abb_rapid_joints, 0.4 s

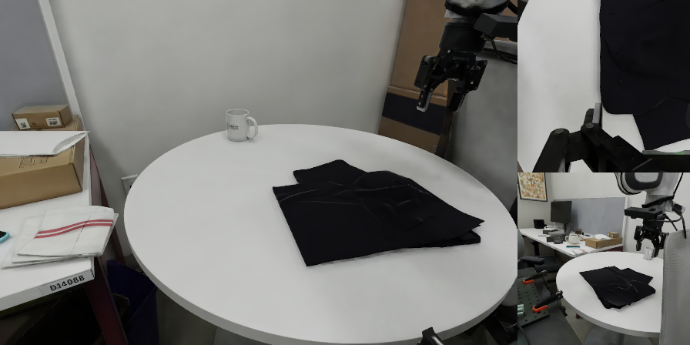R joints -6 17 -20 -119 14 134 -29, 530 -236 210, 2 7 -100, 10 99 8, 79. Camera 97 327 376, 83 -31 -46, -35 -94 0
MoveAbsJ [-5.7,17.3,-20.4,-118.7,13.8,133.8,-28.8], vmax, fine, tool0;
g_MoveTo 79.2;

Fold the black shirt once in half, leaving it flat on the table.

MoveAbsJ [0.7,3.8,-21.4,-126.0,0.8,129.4,-13.8], vmax, fine, tool0;
g_MoveTo 88.5;
